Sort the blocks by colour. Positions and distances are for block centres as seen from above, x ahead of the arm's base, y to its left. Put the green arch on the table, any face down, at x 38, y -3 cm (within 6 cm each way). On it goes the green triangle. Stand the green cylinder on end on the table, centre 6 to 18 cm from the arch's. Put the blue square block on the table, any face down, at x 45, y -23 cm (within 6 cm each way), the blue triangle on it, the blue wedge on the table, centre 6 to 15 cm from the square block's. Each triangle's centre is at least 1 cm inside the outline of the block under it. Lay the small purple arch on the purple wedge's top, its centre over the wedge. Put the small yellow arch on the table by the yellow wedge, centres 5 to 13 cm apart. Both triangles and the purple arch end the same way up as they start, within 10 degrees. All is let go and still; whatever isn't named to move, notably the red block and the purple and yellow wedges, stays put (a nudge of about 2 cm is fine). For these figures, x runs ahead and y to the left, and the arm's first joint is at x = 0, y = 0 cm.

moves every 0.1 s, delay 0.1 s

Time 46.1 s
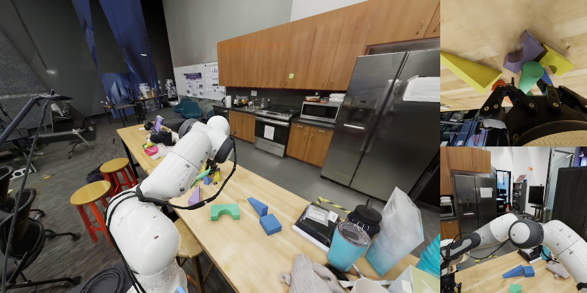C526 R469666478459590483542501409063e483557381

R502499499
R502499499
hold
hold
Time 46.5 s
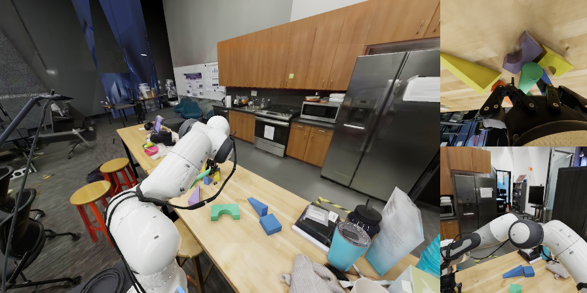C526 R469666478460590483542501409063e483557381

hold
hold
hold
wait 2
R500500499500500500460
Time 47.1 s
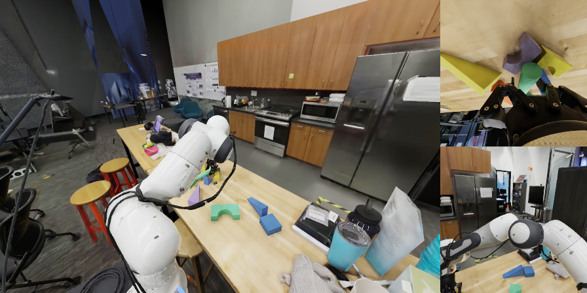C526 R469665478460590483542501409062e483556381

R499500499500500500460
R499500499500500500460
R499500499500500500460
R499490496500500500460
